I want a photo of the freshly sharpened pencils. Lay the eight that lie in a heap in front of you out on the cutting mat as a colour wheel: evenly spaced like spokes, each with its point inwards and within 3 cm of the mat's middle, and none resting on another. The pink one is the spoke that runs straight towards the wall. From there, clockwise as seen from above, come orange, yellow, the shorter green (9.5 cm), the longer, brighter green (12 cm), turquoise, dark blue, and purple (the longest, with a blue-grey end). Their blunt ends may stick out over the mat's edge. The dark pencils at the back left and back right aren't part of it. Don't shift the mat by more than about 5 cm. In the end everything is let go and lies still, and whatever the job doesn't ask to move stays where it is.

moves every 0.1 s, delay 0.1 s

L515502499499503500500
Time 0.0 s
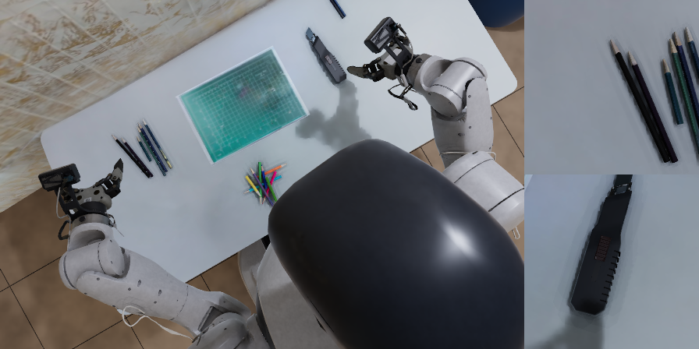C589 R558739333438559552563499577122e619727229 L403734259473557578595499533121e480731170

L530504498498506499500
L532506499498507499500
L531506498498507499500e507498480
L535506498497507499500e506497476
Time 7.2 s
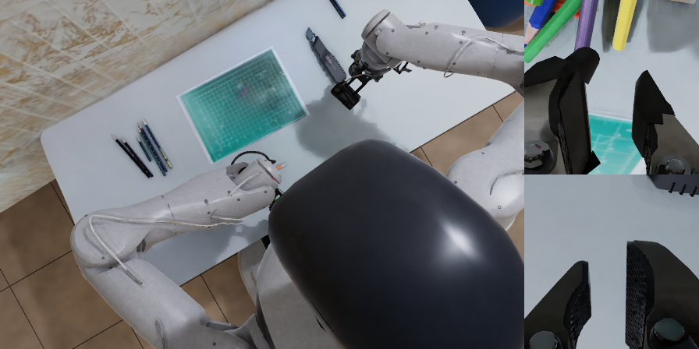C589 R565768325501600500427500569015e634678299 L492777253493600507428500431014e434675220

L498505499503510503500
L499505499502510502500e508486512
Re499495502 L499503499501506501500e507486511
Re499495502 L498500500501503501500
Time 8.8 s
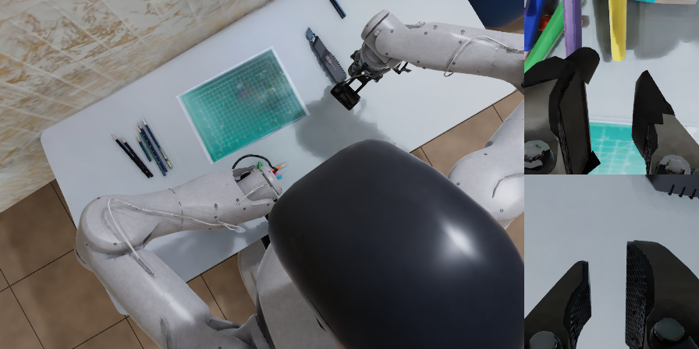C589 R564768325501600500427500568015e633677300 L492781253492599513419501441014e439669227

L496508502
L499506501e511493510
L500504499e512489512
L498502501
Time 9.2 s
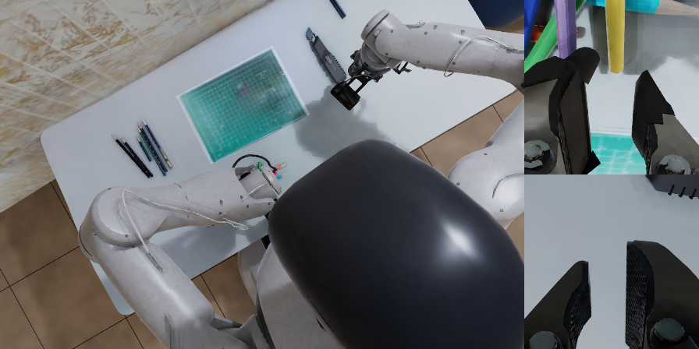C589 R564768325501600500427500568015e633677300 L491784253491599513419500441014e442666230

L498505501
L499507500
L500507499e509498507
L501508499e511497508
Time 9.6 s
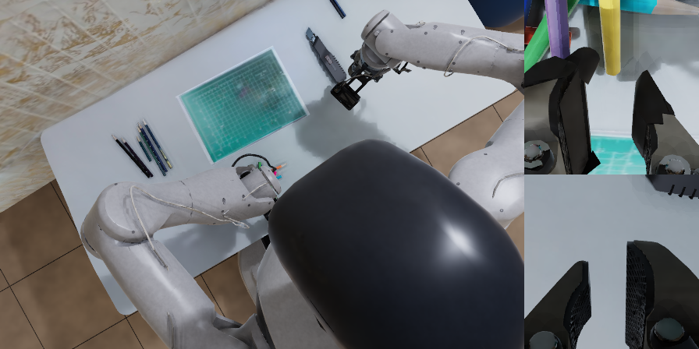C589 R564768325501600500427500568015e633677300 L491786254490599513419500441014e444665232

L499507501
L498506500
L500505499
L501504499
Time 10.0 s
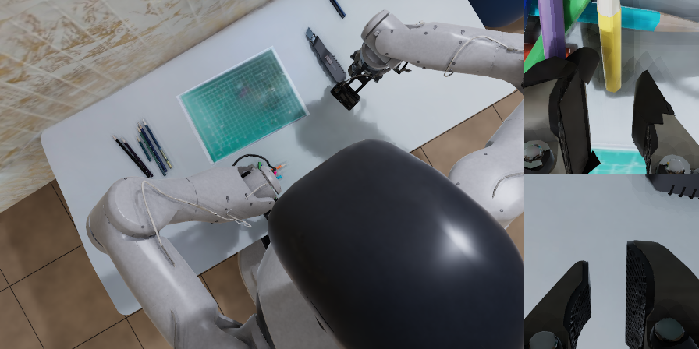C589 R564768325501600500427500568015e633677300 L490788254490599513419500441014e447665234

L501504500
L501504499
L501504499e506499504
L501504499e506499504
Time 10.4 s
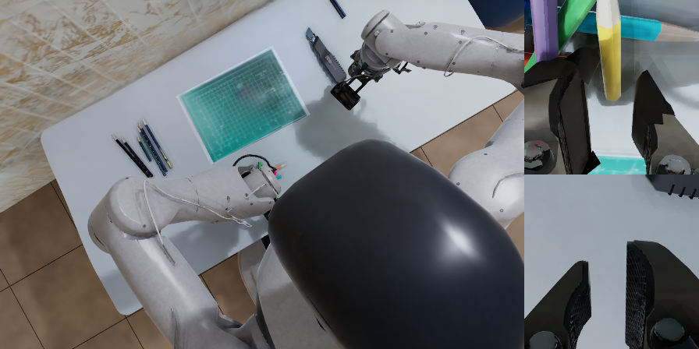C589 R564768325501600500427500568015e633677300 L491789254490599513419500441014e447666234

L499504500
L498504501
L500500500
hold
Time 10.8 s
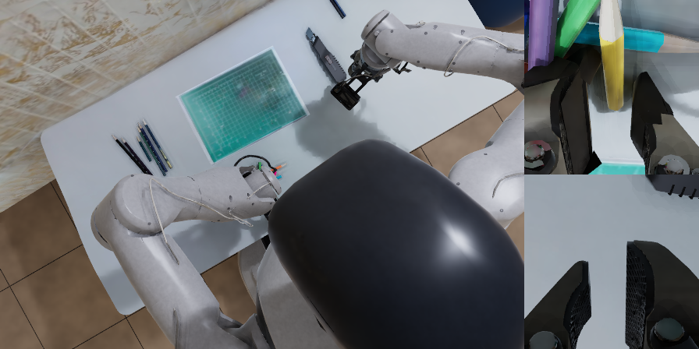C589 R564768325501600500427500568015e633677300 L491790253490599513419500441013e448665235

L500498500
hold
hold
L500500500
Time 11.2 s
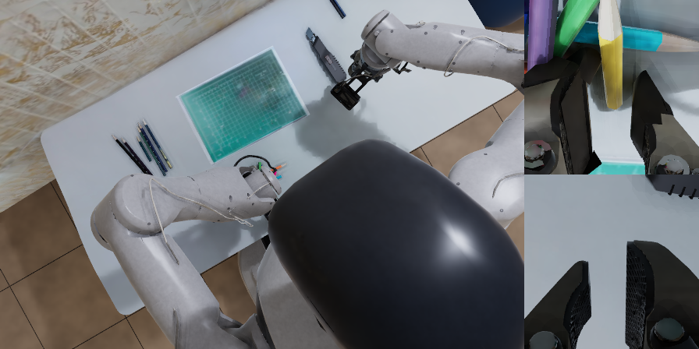C589 R564768325501600500427500568015e633677300 L491790253490599513419500441013e448665235

L500500500500500500494
L500500500500500500494
L500500500500500500491
L500500500500500500493
L500500500500500500495
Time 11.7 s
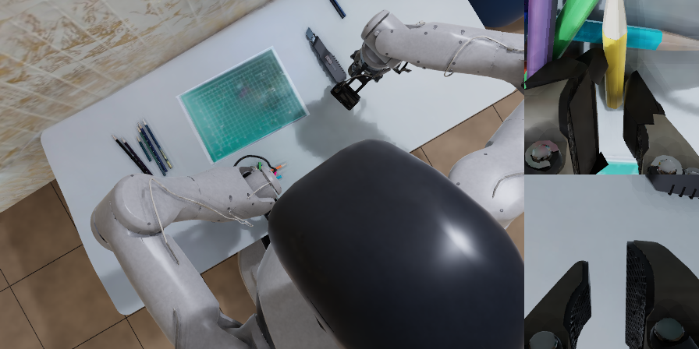C589 R564768325501600500427500568015e633677300 L491789253490599513419500441006e448665235

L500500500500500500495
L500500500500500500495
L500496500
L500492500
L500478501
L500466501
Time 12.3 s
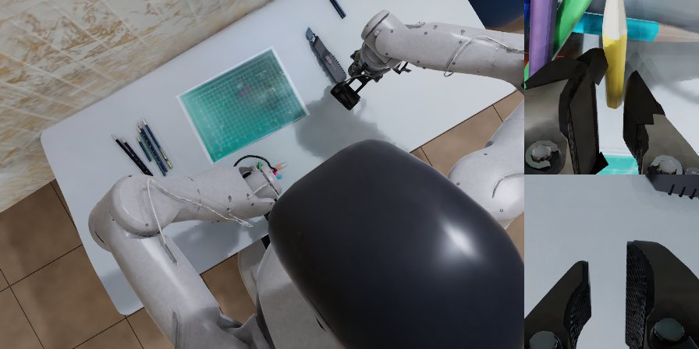C589 R564768325501600500427500568015e633677300 L491787253490599513419499441003e448663235

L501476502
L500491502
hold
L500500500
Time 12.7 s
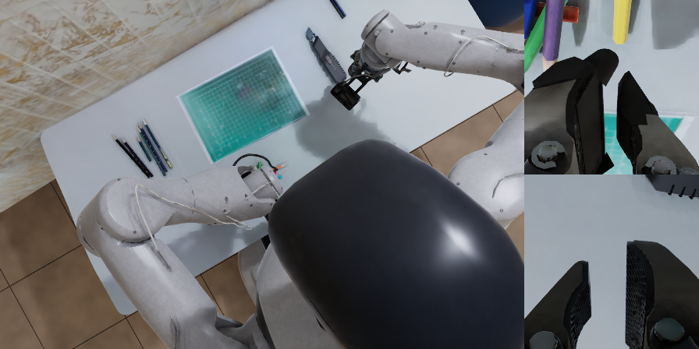C589 R564768325501600500427500568015e633677300 L491780253490599513419500441000e446658234

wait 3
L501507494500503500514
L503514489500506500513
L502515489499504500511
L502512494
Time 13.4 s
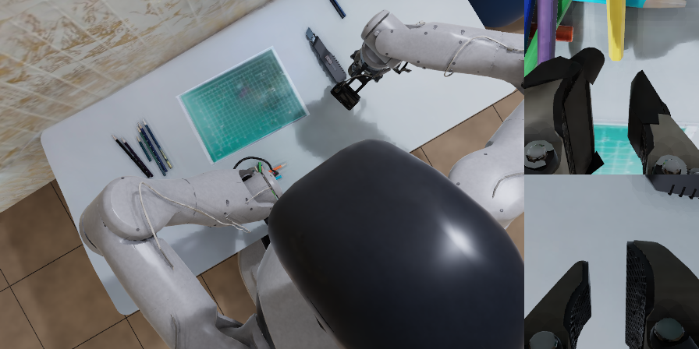C589 R564768325501600500427500568015e633677300 L491782251490599514417500445011e447659234

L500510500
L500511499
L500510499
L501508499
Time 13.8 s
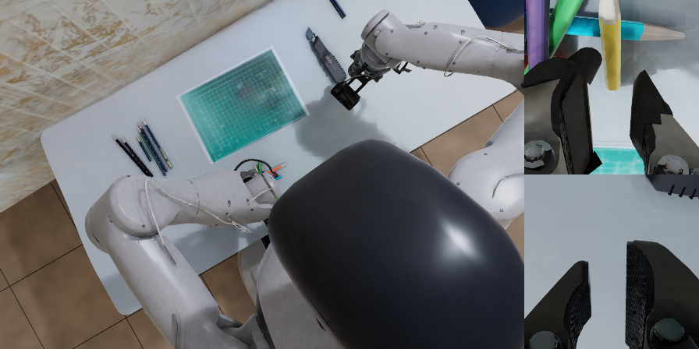C589 R564768325501600500427500568015e633677300 L491786251490599514416500445012e448662235

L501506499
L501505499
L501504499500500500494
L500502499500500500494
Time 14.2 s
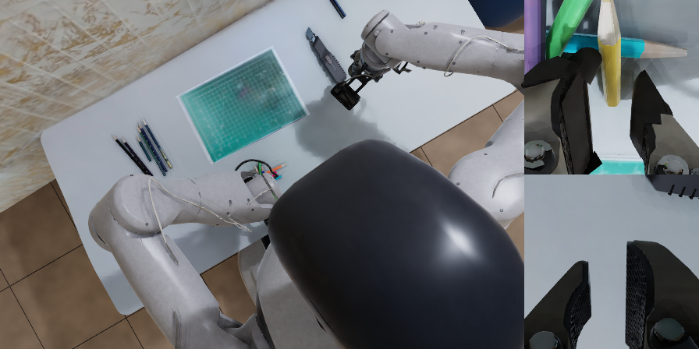C589 R564768325501600500427500568015e633677300 L492788251490599514416499445011e448664235

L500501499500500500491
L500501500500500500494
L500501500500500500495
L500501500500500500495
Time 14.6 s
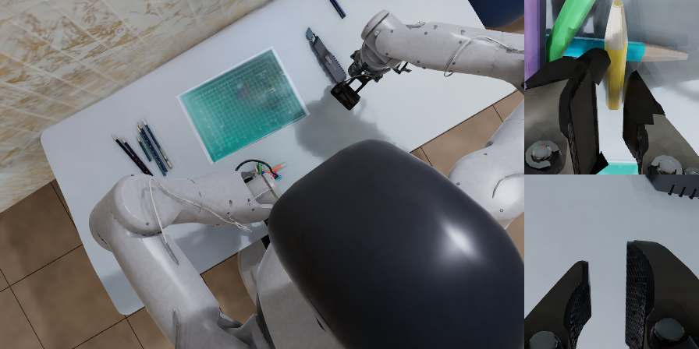C589 R564768325501600500427500568015e633677300 L491789251490599514416499445006e448664235

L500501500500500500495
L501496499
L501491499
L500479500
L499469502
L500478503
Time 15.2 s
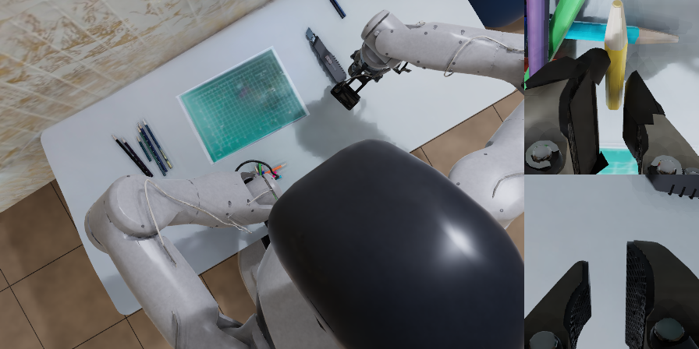C589 R564768325501600500427500568015e633677300 L492784250490599513416499445006e447661235

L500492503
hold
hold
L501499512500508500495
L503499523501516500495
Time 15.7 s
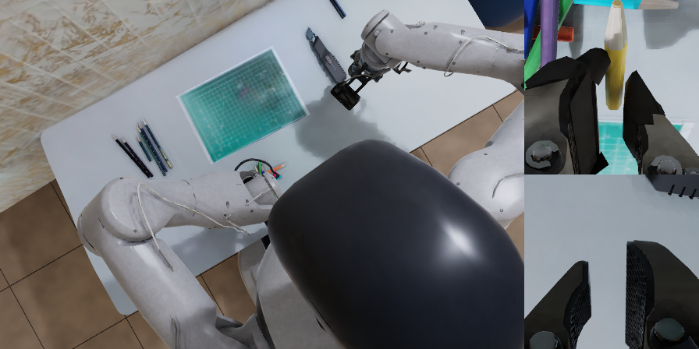C589 R564768325501600500427500568015e633677300 L492780251491599513415500447006e447657234

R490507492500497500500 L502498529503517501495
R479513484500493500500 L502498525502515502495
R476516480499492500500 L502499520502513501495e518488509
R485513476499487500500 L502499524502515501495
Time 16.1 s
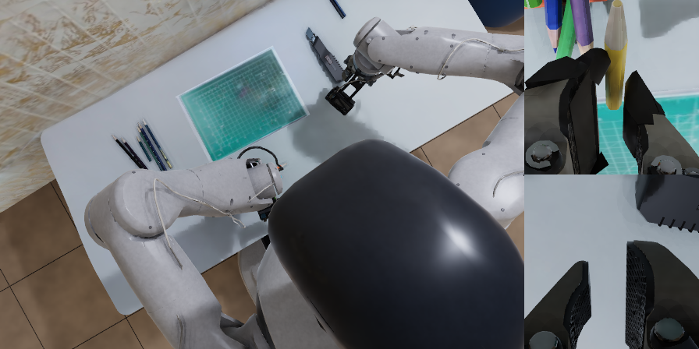C589 R559771322500600501423500564015e631678301 L494780260494598517406500467006e452653237

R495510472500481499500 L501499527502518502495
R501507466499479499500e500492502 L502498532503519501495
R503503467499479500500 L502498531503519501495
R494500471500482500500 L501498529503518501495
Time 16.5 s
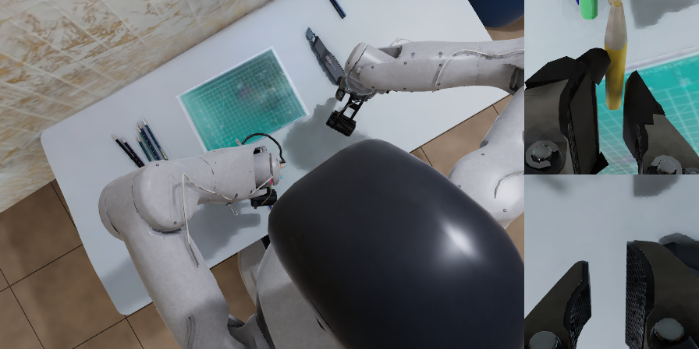C589 R557775310500600500410500543015e628679303 L496780271499598521400501493006e459649241

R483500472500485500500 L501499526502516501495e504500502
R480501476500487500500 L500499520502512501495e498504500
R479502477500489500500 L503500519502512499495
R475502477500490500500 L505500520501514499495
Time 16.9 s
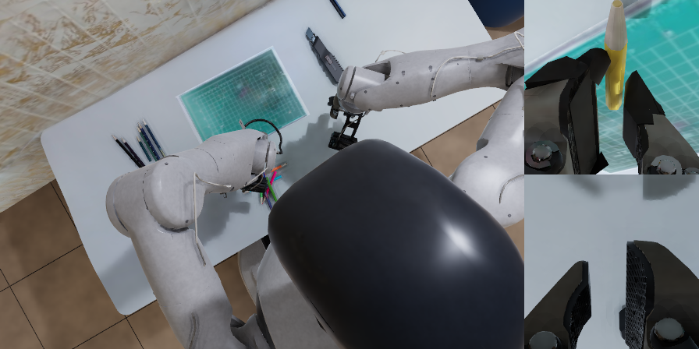C589 R552775300500600500403500524015e623678306 L496779280503597524401500515006e462649242

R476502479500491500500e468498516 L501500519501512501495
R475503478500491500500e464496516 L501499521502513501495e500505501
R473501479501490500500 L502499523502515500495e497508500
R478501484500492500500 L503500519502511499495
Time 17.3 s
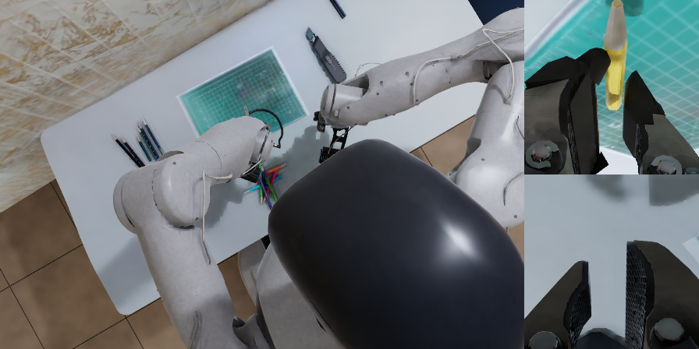C589 R543776291500600500401500512015e611678311 L497779288508597524406499535006e465650243

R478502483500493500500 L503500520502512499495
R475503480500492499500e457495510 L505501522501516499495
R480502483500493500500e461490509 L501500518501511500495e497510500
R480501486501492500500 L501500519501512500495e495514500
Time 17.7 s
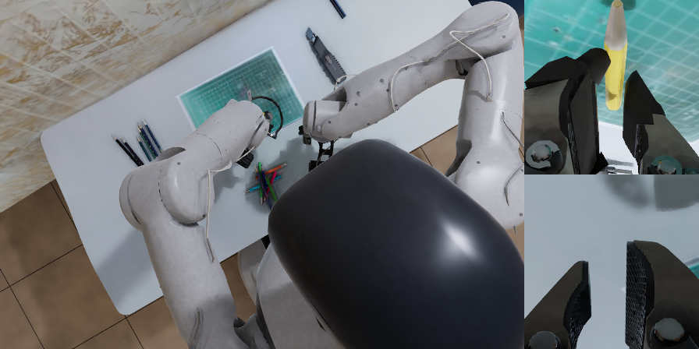C589 R534777283500600500400500503015e598679314 L498779297514596524415500552006e466652244

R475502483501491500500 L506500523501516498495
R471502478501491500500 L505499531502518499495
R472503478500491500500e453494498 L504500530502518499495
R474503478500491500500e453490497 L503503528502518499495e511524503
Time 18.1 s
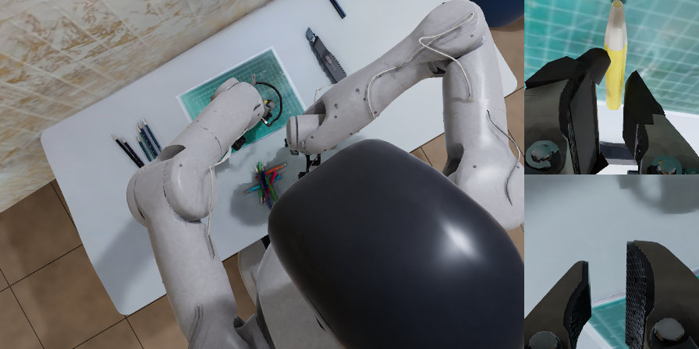C589 R525778276500600500400500491015e584678315 L501778306522595521430501571006e467658244

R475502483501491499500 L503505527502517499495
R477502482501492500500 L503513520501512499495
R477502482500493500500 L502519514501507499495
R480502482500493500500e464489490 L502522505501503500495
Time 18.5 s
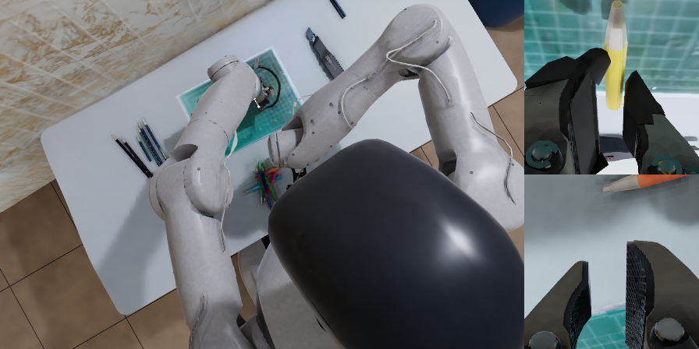C589 R516778268500600501402500480015e568676312 L501781316527595517446500584006e472669245

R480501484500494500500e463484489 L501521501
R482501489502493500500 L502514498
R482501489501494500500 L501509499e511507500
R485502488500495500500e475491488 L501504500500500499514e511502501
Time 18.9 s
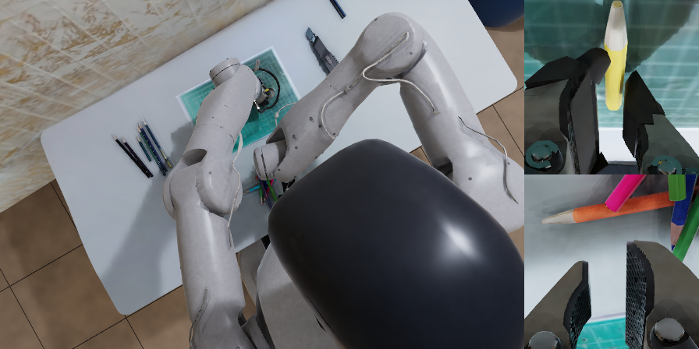C589 R508779262500600501404500472015e557673308 L502788316528594518447499585006e475677245

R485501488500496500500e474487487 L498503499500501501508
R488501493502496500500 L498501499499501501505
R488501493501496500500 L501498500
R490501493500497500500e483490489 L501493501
